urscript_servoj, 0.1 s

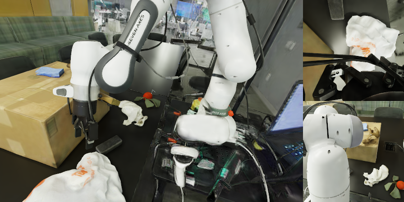R joints 1 30 32 -128 2 159 -35, 446 357 189, -7 29 -96, -87 45 20, 88. Camera 162 653 629, 18 -83 -53, -95 -29 14
servoj([0.0213, 0.5173, 0.5622, -2.2350, 0.0394, 2.7683, -0.6091])
rq_move(0)

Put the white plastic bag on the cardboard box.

servoj([0.0263, 0.5722, 0.5965, -2.1691, 0.0797, 2.7458, -0.5841])
